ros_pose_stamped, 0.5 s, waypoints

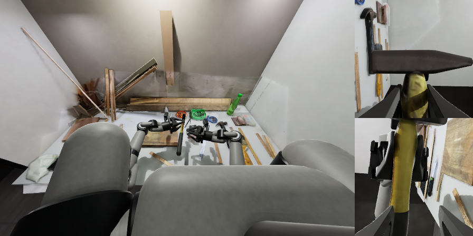R 422 -8 181, 30 95 -11, 9 -14 -99, 45. L 491 26 194, 29 -96 -3, 1 -3 100, 25. Base. Camera 63 61 677, 70 0 -72, 0 -100 0
right_pose: {position: {x: 0.4221, y: -0.0076, z: 0.1815}, orientation: {x: -0.741, y: 0.064, z: -0.145, w: 0.652}}
right_gripper: {position: 0.0447}
left_pose: {position: {x: 0.4905, y: 0.0262, z: 0.1943}, orientation: {x: 0.711, y: 0.104, z: 0.103, w: 0.688}}
left_gripper: {position: 0.0248}
base: {forward: 0.0000, left: 0.0000, turn_left: 0.000}

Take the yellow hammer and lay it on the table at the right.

right_pose: {position: {x: 0.4278, y: -0.0222, z: 0.1912}, orientation: {x: -0.715, y: 0.100, z: -0.131, w: 0.679}}
right_gripper: {position: 0.0457}
left_pose: {position: {x: 0.4906, y: 0.0253, z: 0.1963}, orientation: {x: 0.705, y: 0.104, z: 0.103, w: 0.694}}
left_gripper: {position: 0.0000}
base: {forward: 0.0000, left: 0.0000, turn_left: 0.001}
